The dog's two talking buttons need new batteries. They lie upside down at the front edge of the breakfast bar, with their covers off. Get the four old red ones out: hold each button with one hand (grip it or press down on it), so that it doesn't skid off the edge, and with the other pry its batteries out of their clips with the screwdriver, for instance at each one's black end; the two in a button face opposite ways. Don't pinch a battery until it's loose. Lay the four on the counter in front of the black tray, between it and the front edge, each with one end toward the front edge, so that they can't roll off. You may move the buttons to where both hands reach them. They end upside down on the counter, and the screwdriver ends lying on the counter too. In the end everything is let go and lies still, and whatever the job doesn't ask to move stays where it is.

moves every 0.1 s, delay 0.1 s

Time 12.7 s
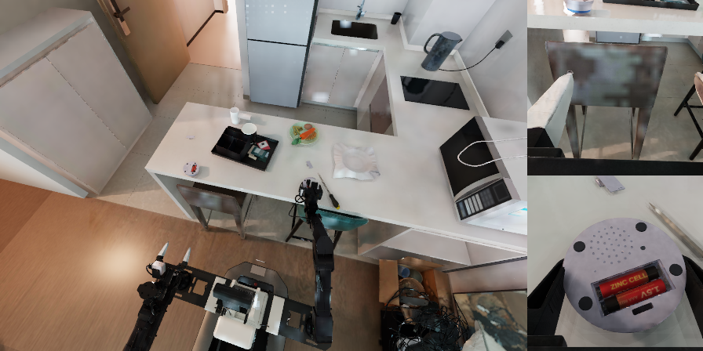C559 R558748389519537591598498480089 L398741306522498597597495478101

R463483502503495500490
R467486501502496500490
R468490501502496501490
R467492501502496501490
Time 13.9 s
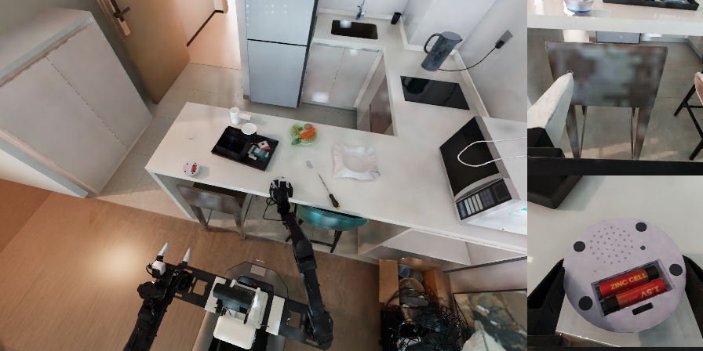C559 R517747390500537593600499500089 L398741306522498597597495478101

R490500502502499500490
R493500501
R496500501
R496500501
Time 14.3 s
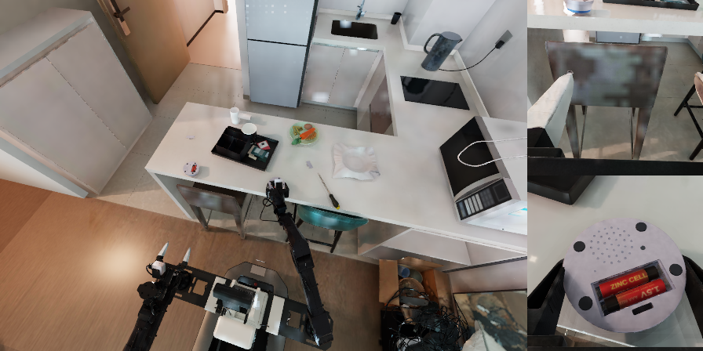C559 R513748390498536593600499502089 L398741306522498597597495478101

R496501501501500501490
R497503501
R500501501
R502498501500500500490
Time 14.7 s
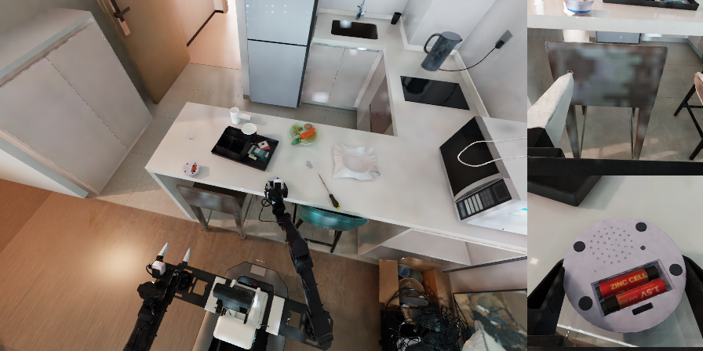C559 R511748391498535594600499502089 L398741306522498597597495478101

R502499501
R502498501
R502498501
R502498501
R502498501
R502498500
R502498500
R501498500
R502498500
R502498500
R501498500
hold
R502498500
R502498500
R501498501
hold
R502499500
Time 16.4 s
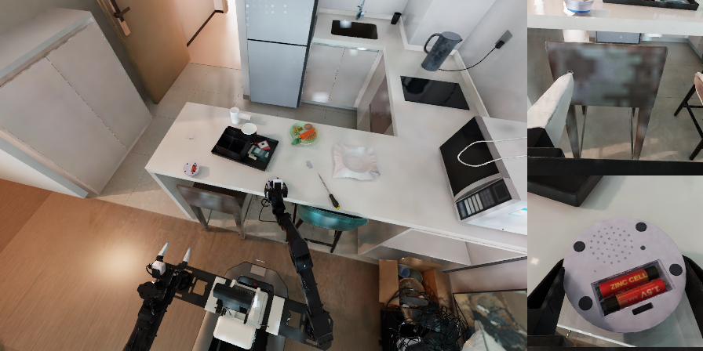C559 R511748391498535594600499503089 L398741306522498597597495478101

R502498500
R501498500
hold
R501498500
R502498500
R502498500
R501498500
hold
R501498500501500500514 L502490507497500501500
R502498500501500500514 L504481514494500502500
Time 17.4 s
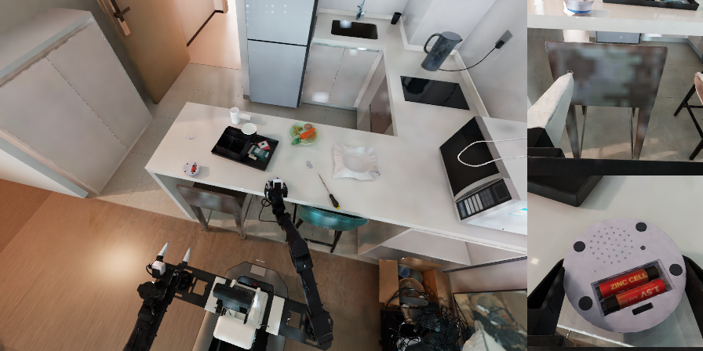C559 R511748391498535594600499503089 L398741306522499597597495478101

R505486496500500500511 L508474529489500503500
R508472493499499500500 L511471540485500504500
R516467491499499500500 L512477541484500504500
R522470491500499500500 L509481538487499504500
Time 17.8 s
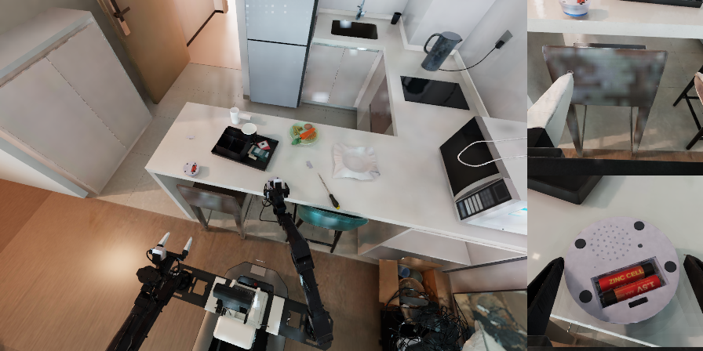C559 R512745389496537593600499504101 L401730317522512597597496478101

R524479491499499499500 L509485531489500503500
R528490490497498499500 L520492523493502502500
R533494489496497499500 L531499516496504502500
R538494488497498499500 L541503512497508502500
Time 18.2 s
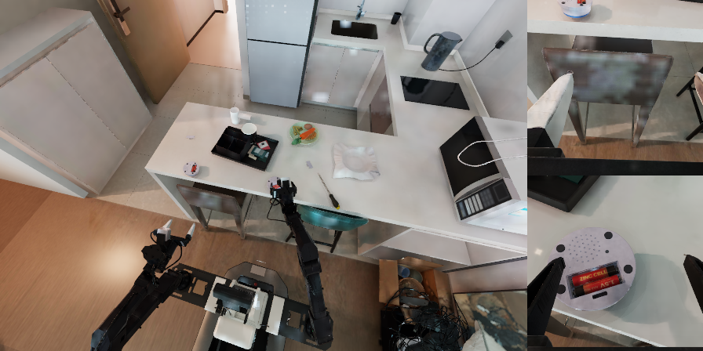C559 R520739386492539592600499509101 L406724328520523595598496480101

R539493488497498499500 L541502512498508501500
R538494487496498499500 L540502512499507501500
R539494487496498499500 L538502511499506502500
R540495487496497499500 L538502511498506502500
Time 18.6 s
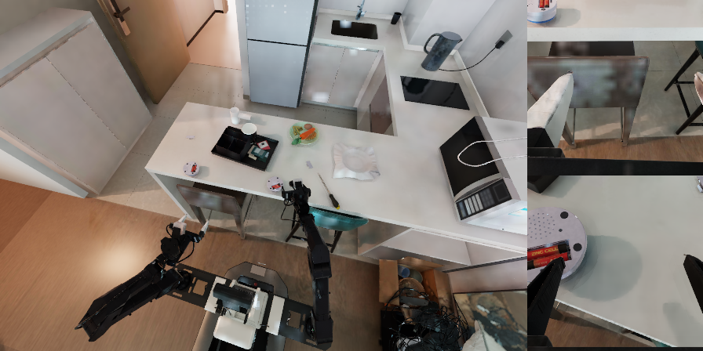C559 R534739381488545589599498514101 L421725332528525593596497472101

R540496487496497499500 L538502512498506501500
R540496487496498499500 L537502513499505501500
R539495487497498499500 L537503512499505502500
R538495487497498499500 L537502512498505502500
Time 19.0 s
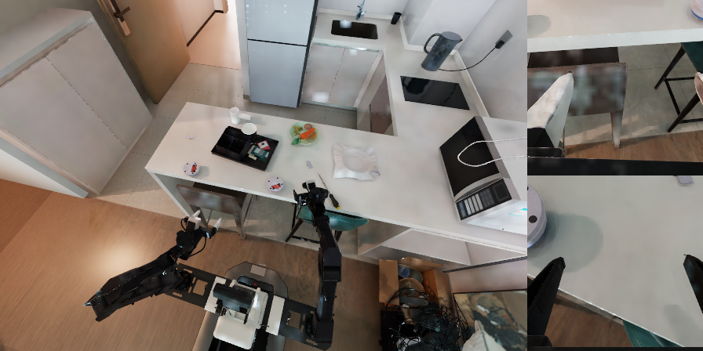C559 R548739377484550585598498520101 L435725337534527590594498465101

R539495487496497499500 L537502512498505501500
R526495492 L524501508
R527495493498500500500 L524502507499503501500
R529500490496497500500 L530500509499504501500
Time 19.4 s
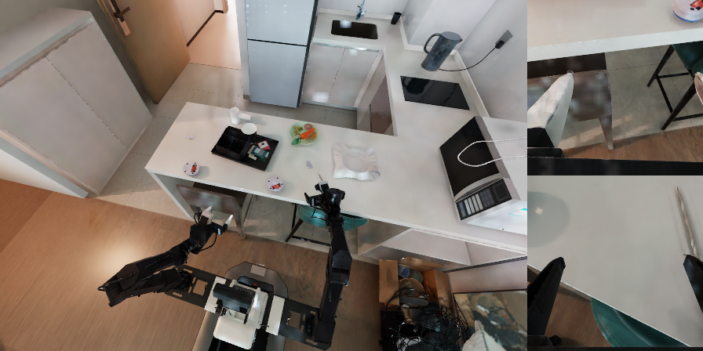C559 R560738372481554582597498524101 L446725340539529588592499460101

R539502488496497499500 L537501512499505501500
R542503489496498499500 L538503512499505501500
R539505488495498500500 L538503512499505501500
R537504489495498499500 L538502512499505501500
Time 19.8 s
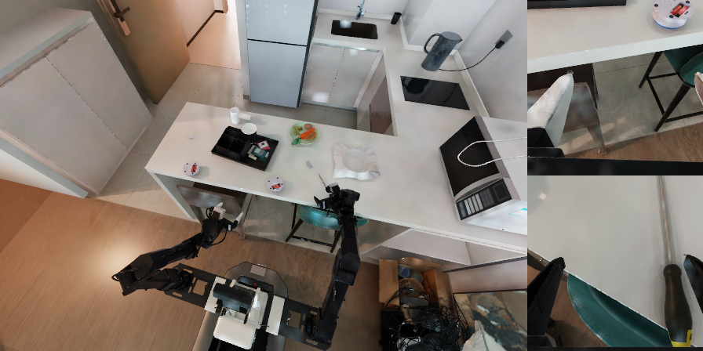C559 R573738368477559577595499530101 L459725345544530585589499455101

R538506489496498499500 L537502512499505501500
R537508489496498500500 L537503511499505502500
R537511488496499500500 L537504511499505502500
R523507493 L537504511499505502500
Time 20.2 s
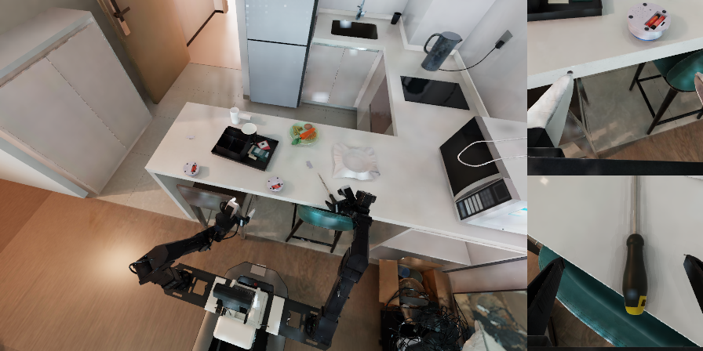C559 R586740363474563573594499534101 L474724349549531582586499449101

R509503498 L537504512498505502500
R499499501 L537503512498505501500
R499498501 L537504514499505501500
L536507515499505502500
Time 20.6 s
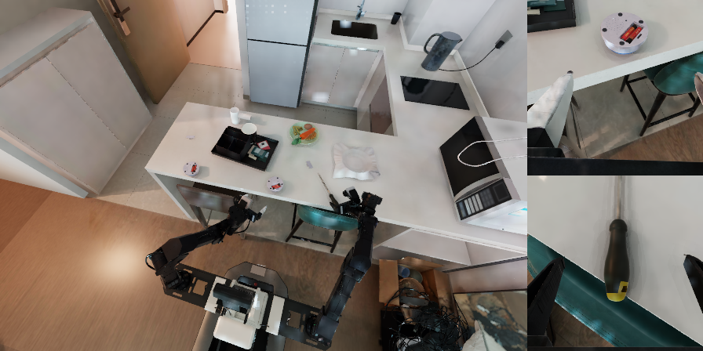C559 R590741362474564572594500534101 L488724354554533578582499443101

L532508515499504503500
L527510520499503502500
L524512526
L518513527499501501500
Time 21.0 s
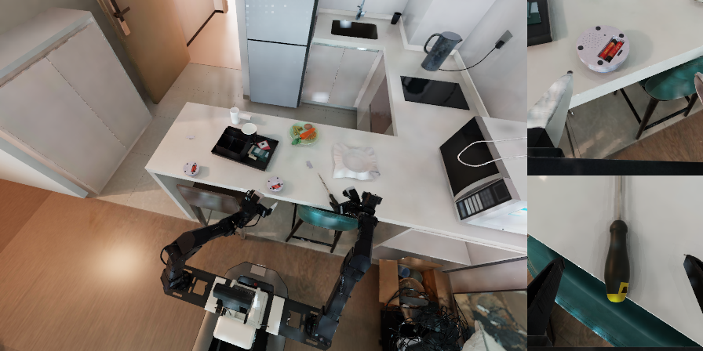C559 R590741362474564572594500534101 L500726360558534574579500438101

L512516530
L510515533
L508516533
L504513521
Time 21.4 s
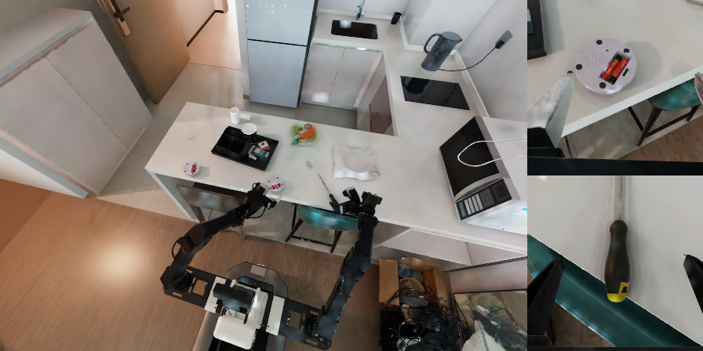C559 R590741362474564572594500534101 L505730371559534573578500438101

L503511517
L504509517
L503507518
L502510516
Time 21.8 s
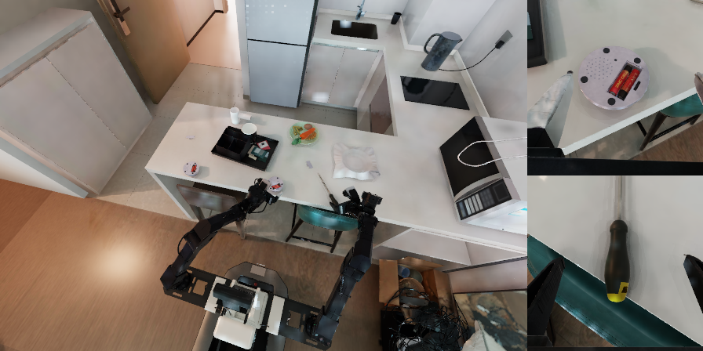C559 R590741362474564572594500534101 L507733378558534574578500438101

L502508512
L501506510
L501505509
L501505509
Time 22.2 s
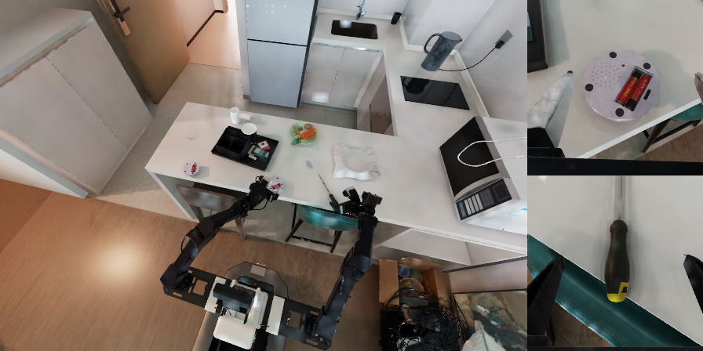C559 R590741362474564572594500534101 L508736382558535574578500438101

L501505508
L500504505
L500501502
L500498500
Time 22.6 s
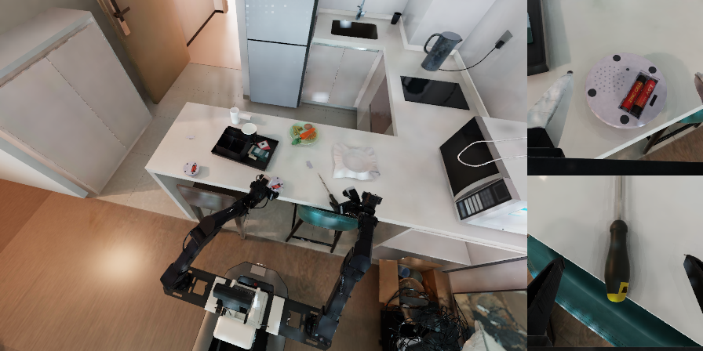C559 R590741362474564572594500534101 L509737384558535574578500438101

hold
hold
hold
hold
R497510501500502499460 L500508501
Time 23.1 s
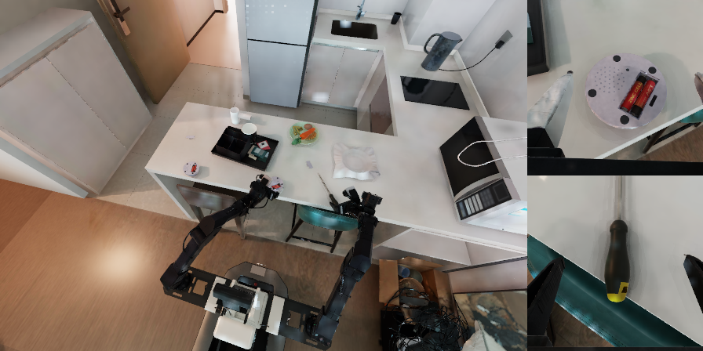C559 R590741362474564572594500534101 L509736384558535573578500438101

R495521503499505499460 L500516502
R492525501498505500474 L500522504
R493520500499503500493 L500525506
R497508499 L499517505
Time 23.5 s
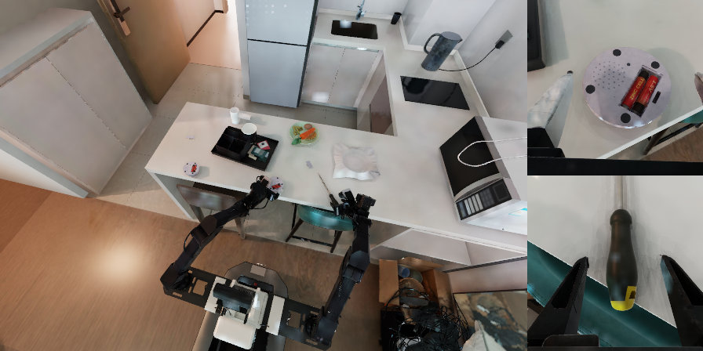C559 R589750363478566572596500529061 L509741385558535574578500438101

R498506500 L501512506
R499506501 L503510507501500499500
R499507500 L504509507
R500504499 L503510507
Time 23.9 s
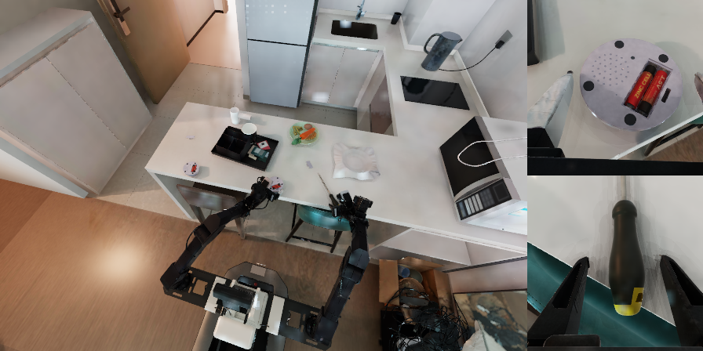C559 R589754363479566572596499529061 L510745387558534574578500438101

L503507507
L503505507500500501500
R500500499 L503506507
L502505505
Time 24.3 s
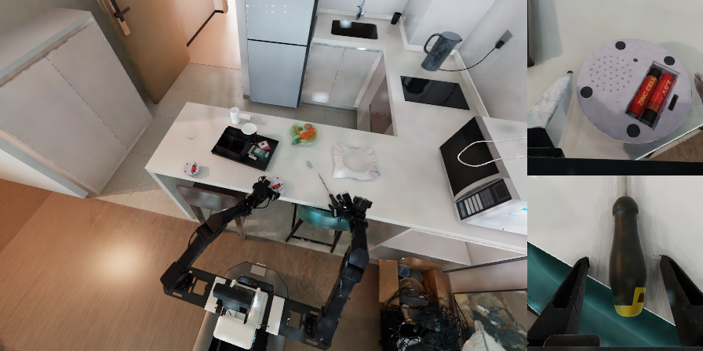C559 R589755363479566572596499529061 L512747389558534574578501438101

L501503502
L500500500499500499500
hold
hold
